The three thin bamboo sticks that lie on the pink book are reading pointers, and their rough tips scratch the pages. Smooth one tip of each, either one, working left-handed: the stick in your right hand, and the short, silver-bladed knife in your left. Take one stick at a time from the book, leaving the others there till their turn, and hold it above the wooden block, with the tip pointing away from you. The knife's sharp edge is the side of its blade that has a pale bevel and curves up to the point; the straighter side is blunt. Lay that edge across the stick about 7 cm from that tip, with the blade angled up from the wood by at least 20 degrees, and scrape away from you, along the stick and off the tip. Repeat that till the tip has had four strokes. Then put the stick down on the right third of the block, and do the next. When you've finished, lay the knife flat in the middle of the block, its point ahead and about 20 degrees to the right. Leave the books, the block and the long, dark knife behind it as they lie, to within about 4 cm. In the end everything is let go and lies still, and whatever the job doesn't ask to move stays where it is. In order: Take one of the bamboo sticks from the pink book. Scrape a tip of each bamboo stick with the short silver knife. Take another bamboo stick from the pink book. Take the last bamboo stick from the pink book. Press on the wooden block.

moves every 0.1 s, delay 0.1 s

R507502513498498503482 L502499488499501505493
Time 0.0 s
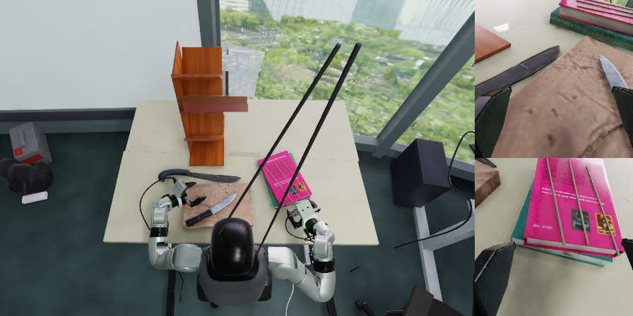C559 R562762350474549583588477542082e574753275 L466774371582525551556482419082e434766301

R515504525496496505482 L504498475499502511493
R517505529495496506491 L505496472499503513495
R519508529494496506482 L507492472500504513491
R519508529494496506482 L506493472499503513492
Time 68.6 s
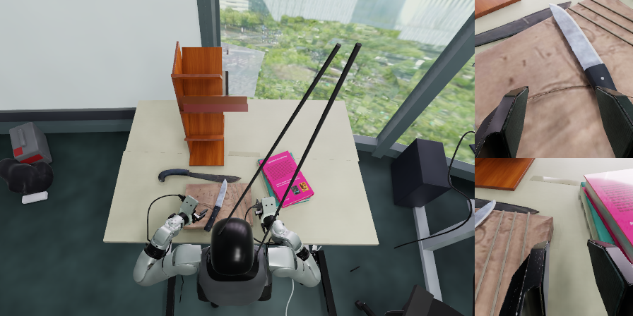C559 R528767359480537591598500522029e568763287 L469774354552554567580497441054e426757287

R503501501 L501495502
R503501501 L502496501
R503501501 L502495501
R503501501 L502496501
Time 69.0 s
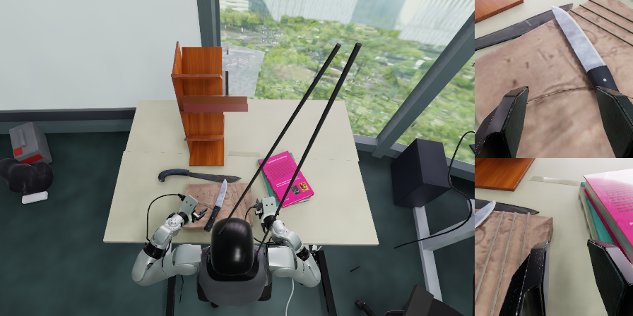C559 R528767359480537591598500522029e568763287 L468774354551553567580498441054e425756287

R502500501 L501497500
L501498501
L500498501
hold
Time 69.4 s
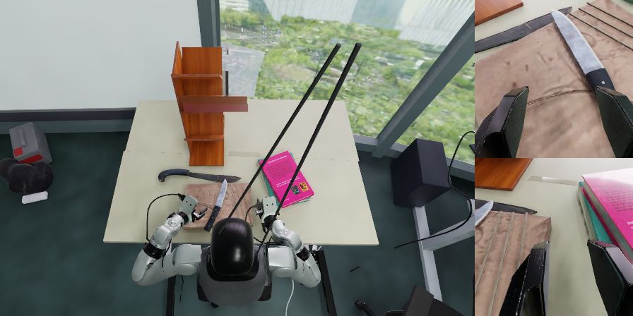C559 R529767359480537591598500521029e569763287 L469773355552552568580497441054e425756287

hold
hold
hold
hold
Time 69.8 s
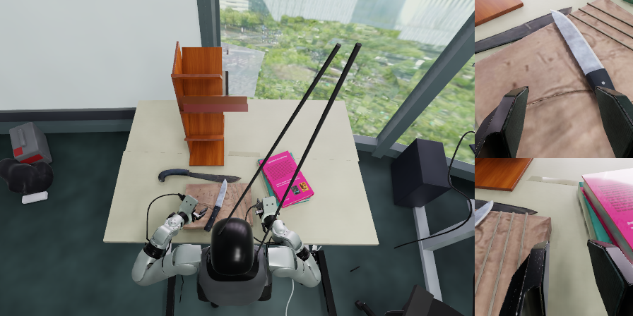C559 R528767359480537591598500521029e569763287 L469773355552552568580497441054e425756287

hold
hold
hold
hold
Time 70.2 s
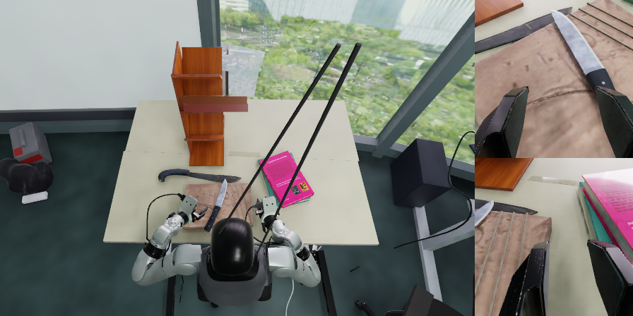C559 R528767359480537591598500521029e569763287 L469773355552552568580497441054e425756287

hold
hold
hold
hold
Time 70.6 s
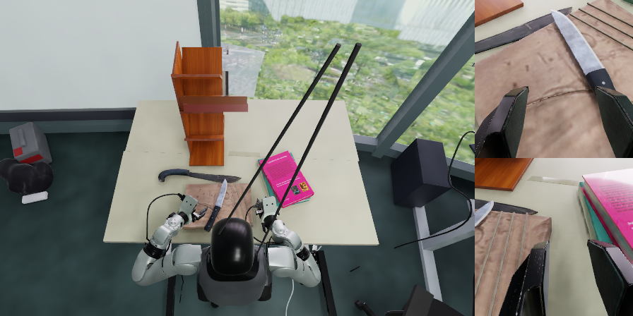C559 R528767359480537591598500521029e569763287 L468773355552552568580497441054e425756287

done
